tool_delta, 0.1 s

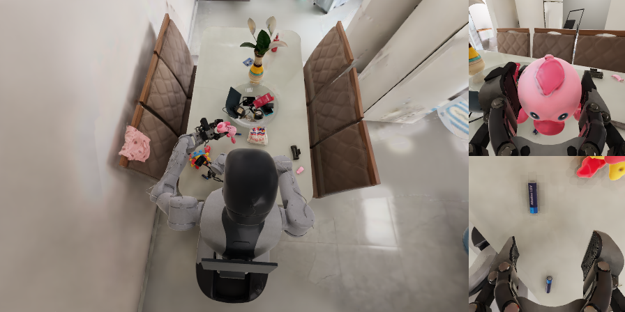R -124 1188 315, -29 95 7, 54 11 84, 82. L -41 996 539, 91 -18 38, 39 3 -92, 69. Camera 1272, 1 94 34, 100 -2 0

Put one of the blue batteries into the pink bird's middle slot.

R509471527501500502498 L497501499500498500458
